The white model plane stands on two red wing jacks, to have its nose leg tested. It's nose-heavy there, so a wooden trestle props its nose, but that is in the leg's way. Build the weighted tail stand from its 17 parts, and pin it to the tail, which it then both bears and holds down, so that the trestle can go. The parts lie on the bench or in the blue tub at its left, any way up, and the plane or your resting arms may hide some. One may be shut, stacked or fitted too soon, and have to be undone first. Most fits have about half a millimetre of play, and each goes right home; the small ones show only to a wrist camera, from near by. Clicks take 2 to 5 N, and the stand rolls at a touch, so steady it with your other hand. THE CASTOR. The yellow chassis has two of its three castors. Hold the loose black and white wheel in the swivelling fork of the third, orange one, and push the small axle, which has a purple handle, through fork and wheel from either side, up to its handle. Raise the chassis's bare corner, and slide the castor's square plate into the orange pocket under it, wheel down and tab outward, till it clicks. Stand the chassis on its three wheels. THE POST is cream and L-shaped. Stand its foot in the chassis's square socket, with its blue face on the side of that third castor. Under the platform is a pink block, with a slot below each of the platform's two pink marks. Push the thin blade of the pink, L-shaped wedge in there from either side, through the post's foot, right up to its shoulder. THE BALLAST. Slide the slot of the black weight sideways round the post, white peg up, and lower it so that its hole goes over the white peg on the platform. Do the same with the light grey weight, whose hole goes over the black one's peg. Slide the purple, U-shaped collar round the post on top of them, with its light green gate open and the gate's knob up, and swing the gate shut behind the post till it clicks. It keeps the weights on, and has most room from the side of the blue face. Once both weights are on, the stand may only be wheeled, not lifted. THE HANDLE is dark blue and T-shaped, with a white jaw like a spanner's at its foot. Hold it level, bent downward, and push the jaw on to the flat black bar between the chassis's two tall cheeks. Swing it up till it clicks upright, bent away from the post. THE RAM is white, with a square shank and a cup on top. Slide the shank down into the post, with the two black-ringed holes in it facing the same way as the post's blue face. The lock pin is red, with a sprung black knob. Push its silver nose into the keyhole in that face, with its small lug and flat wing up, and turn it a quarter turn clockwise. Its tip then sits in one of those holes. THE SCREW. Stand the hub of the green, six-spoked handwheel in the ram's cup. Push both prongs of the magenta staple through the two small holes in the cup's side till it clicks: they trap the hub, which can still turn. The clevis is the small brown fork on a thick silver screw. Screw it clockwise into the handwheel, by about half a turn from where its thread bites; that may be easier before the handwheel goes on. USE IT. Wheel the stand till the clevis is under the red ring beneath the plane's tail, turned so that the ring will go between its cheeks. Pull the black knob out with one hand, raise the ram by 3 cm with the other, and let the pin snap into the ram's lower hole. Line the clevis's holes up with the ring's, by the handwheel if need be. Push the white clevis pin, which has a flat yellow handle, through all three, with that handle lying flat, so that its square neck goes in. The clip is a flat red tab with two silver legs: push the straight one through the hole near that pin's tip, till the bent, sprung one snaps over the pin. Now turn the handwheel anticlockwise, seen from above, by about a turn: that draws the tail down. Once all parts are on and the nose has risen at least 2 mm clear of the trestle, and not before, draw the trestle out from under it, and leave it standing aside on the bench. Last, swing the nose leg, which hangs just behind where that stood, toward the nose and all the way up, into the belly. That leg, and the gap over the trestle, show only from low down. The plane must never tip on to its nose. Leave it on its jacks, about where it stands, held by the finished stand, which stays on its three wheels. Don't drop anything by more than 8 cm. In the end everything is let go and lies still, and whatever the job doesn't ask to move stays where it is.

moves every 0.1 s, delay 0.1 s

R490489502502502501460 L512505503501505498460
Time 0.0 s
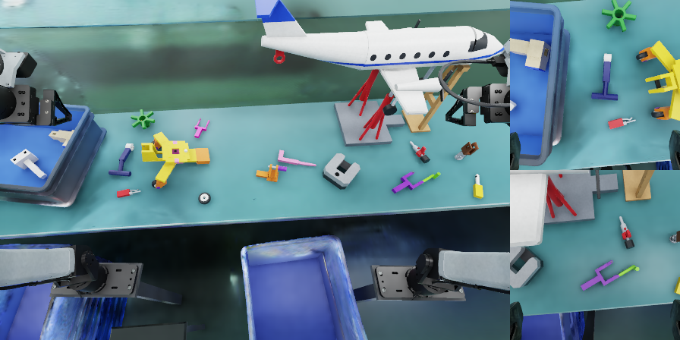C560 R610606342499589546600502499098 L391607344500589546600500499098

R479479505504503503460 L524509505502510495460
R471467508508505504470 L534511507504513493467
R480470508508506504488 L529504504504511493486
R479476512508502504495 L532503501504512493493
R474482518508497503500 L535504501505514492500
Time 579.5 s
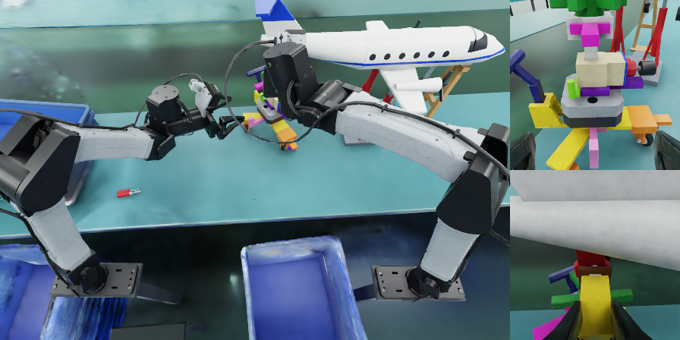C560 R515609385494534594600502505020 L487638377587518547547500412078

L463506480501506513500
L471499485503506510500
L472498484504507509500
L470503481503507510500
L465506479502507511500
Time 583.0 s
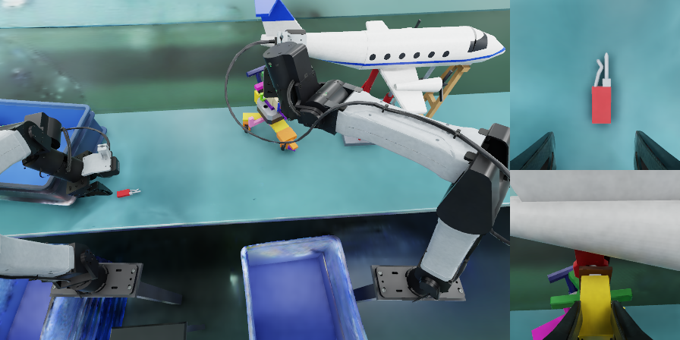C560 R516609385494534594600502505020 L399665333533594511525503403052

L500512497
L503512498
L504512500
L505512500
L506511499499501497500
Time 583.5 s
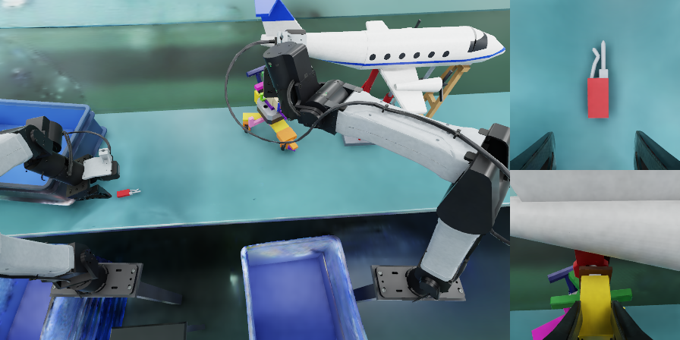C560 R516609385494534594600502505020 L398668332531594510524502403052

L505508499499501497500
L505506500
L504505500
L505504500
L505504500
L504504500
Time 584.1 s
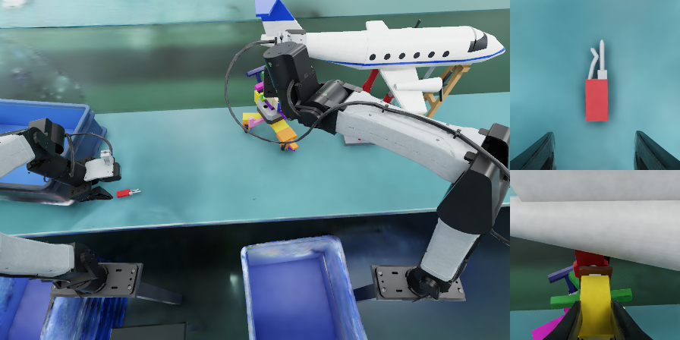C560 R516609385494534594600502505020 L398669332531594510524502403052

L504503500
L504501501
L504500501
L503500501
hold
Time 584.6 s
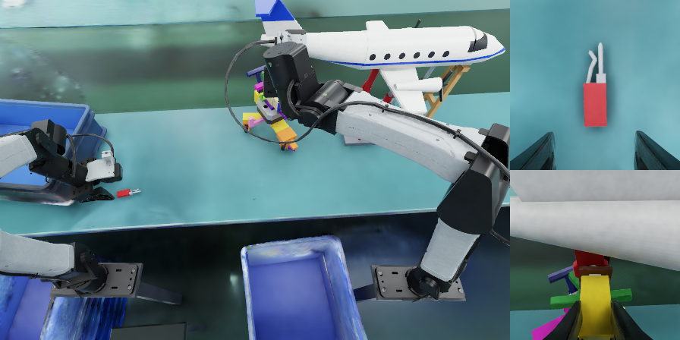C560 R516609385494534594600502505020 L399670332533594509524501403052

hold
hold
hold
hold
L501504500
L502508500499500501500
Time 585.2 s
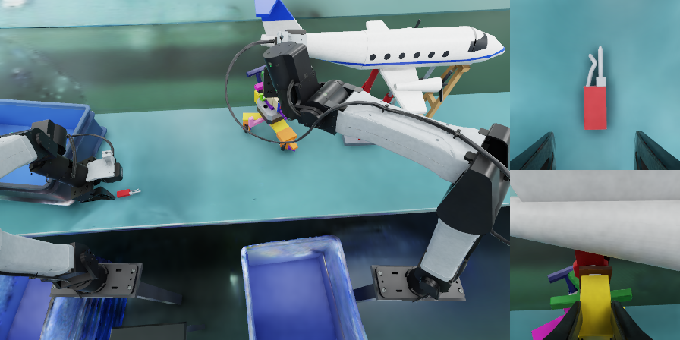C560 R516609385494534594600502505020 L399670332534594509524501403052

L504510499
L503511499
L502511499
L502510499
L501507499
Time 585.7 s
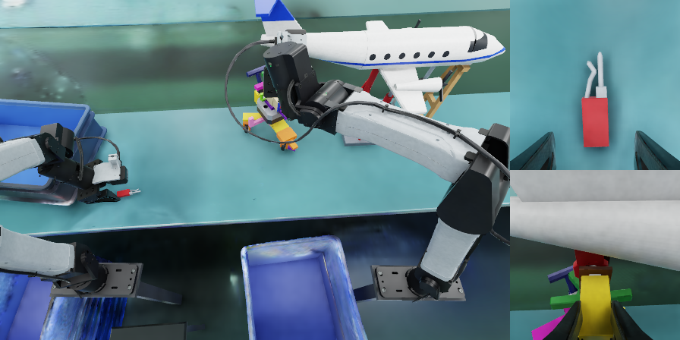C560 R516609385494534594600502505020 L401674332534594509522502402052

L501507500
L501508501
L501507500
L500506499
L499504499
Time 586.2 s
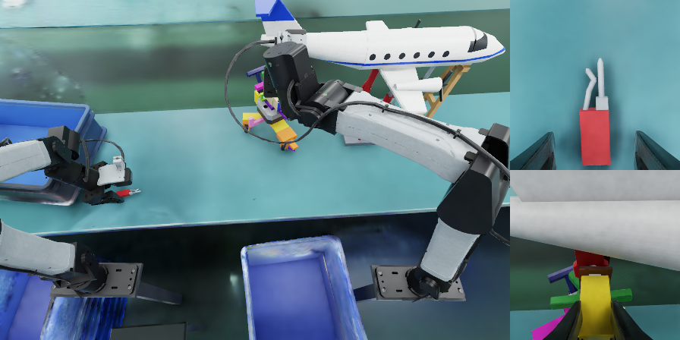C560 R516609385494534594600502505020 L402677333534594509522501402052

L499503499
L499502499
L498501500
L498501500
L498500500
L498500500500499501476
